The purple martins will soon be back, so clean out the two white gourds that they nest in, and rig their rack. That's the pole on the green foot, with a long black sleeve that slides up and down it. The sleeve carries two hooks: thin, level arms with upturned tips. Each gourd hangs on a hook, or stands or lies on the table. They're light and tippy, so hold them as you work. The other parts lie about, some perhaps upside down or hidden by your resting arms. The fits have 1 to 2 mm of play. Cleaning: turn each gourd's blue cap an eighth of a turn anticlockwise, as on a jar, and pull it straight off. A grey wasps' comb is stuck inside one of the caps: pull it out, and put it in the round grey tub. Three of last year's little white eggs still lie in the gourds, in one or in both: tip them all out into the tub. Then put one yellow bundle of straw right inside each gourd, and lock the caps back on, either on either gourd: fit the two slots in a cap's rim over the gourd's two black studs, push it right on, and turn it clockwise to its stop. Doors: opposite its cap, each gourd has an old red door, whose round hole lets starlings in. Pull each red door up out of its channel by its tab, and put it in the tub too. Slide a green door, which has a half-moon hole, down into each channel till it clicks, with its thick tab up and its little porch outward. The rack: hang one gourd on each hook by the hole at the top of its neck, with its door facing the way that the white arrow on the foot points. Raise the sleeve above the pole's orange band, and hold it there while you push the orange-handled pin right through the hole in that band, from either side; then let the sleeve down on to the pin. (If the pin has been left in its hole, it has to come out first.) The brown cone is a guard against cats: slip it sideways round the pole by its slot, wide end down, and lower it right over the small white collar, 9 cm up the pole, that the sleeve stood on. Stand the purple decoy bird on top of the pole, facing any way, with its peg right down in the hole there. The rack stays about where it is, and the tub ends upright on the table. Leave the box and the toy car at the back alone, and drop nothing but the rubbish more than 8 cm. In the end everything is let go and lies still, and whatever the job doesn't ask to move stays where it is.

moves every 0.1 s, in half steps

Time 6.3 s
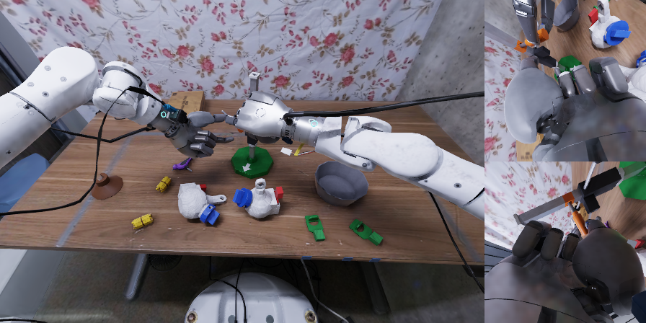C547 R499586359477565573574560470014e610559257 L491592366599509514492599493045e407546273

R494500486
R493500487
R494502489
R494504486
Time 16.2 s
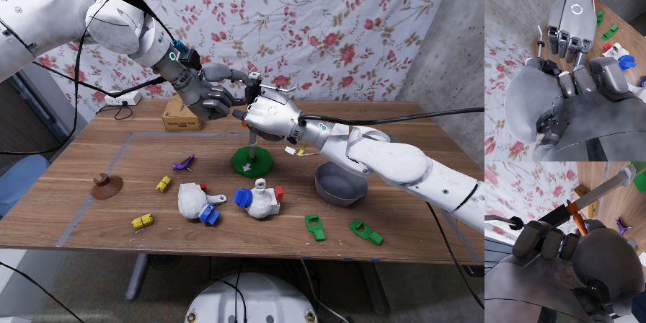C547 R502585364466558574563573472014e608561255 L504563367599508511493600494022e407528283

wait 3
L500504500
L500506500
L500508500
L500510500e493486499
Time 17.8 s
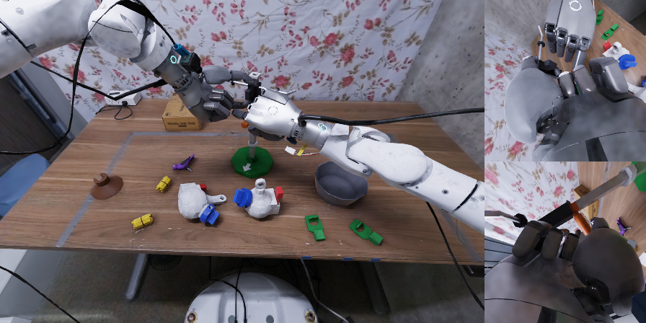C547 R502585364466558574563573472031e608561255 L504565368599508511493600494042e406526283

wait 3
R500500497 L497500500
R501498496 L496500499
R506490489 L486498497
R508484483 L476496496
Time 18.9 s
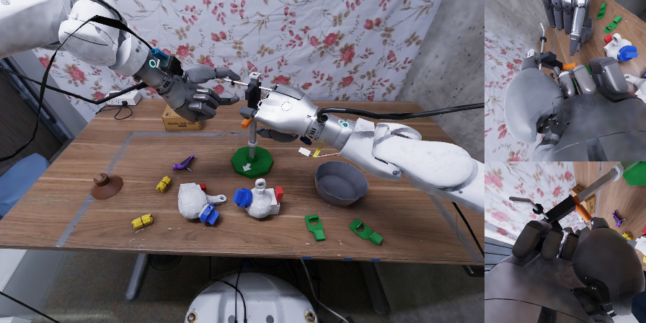C547 R508578353465564568561571465031e618554249 L495563366599501514498600507042e396525273

R593482451463498498500 L483596388555502487500
R602504482462496499500 L487618376559508491500
R598520523469496500500 L489620377558514504500
R587520549479498502500 L489624377552516515500
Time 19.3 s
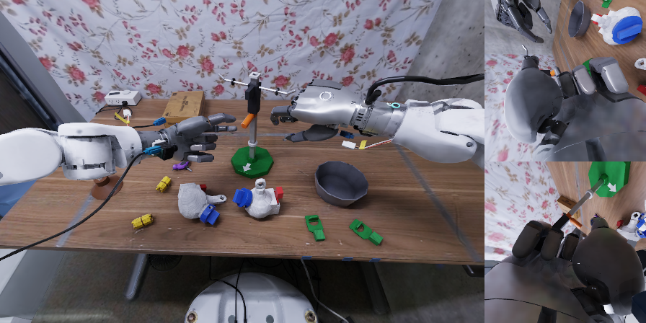C547 R525579350462579549563561451031e627542246 L493578347600494506502585553042e385533247

R550510541489500503500 L479620387537502534500
R517498522 L469618391523488548500
R499496504 L468604396519482555500
L468598401518480556500e497516449
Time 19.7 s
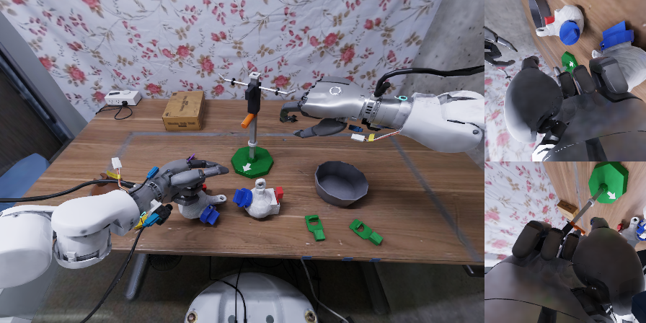C547 R530580353461580546562560449031e626541248 L486599330595527516470566569042e383535237

L495582431506482542500e514552469
L524564462499484527500
Re494512497 L538532490500490511500
Re494512497 L537512502500494503500
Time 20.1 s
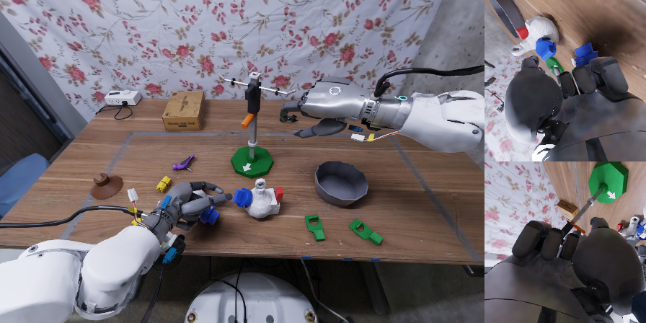C547 R529579353461580546562560450031e626542248 L488610323586543526451557566042e387545234

L520506503
L507502504e508516494
Le504508493
hold
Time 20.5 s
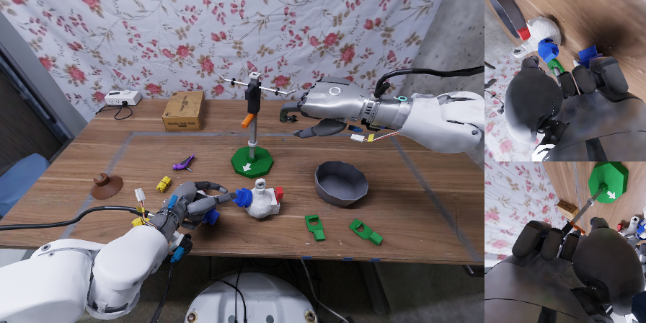C547 R530580353461580546562560449031e625542248 L490610324586543527451558565042e388548234

L499504499
L499504499
hold
hold
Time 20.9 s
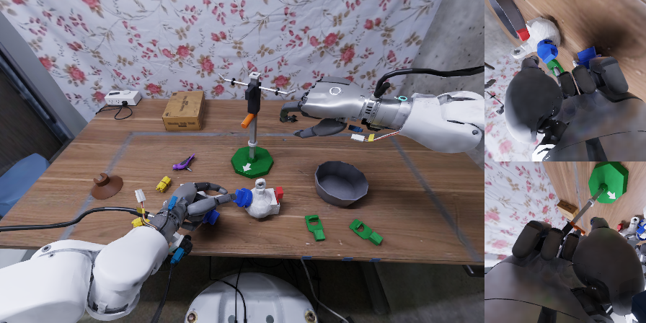C547 R530580353461580546562560449031e625543248 L490611323586543527451558565042e389549234

hold
hold
hold
L510510507496490507489
L520518514494480514489
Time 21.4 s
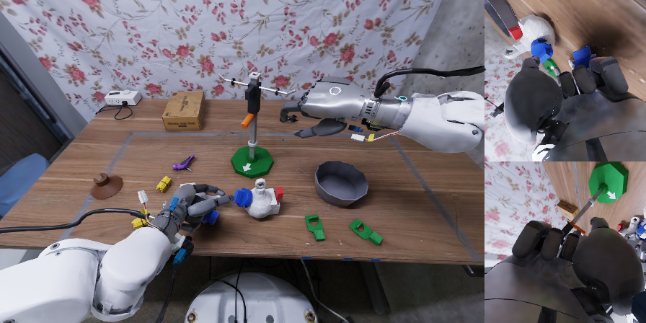C547 R530580353461580546562560449031e625543248 L489613324582549530444556561036e391552234

L537508514497488506500
L540502511e548562480
L523510508e535546476
L517508503
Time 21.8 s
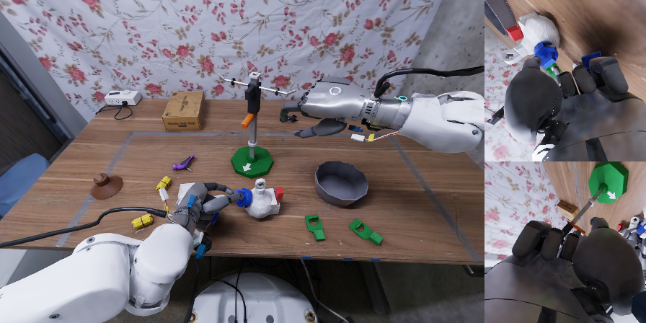C547 R530580353461580546562560449031e625543248 L495615326580550532442555559033e399563232

L511508500
L509504503e521524481
L506502500e518520481
L503502497
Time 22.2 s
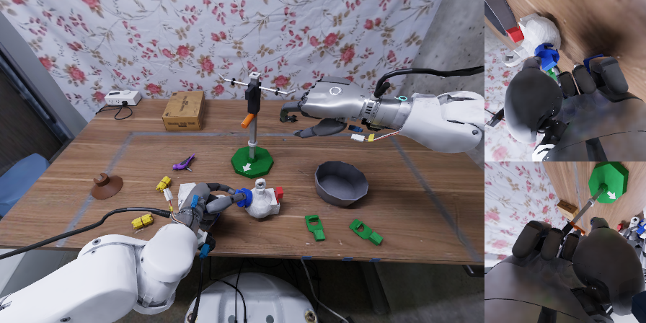C547 R530580353461580546562560449031e625543248 L496615327580550533442556559033e402566229

L501502496
hold
hold
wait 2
L501500501500500500469
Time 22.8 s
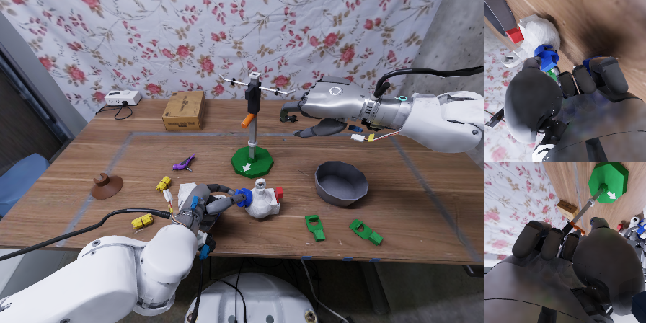C547 R530580353461580546562560449031e625543248 L496615327580550533442556559022e402566229

L501500501500500500469
L501500499500500500493
L500500500500498500493
L500500500500498500493
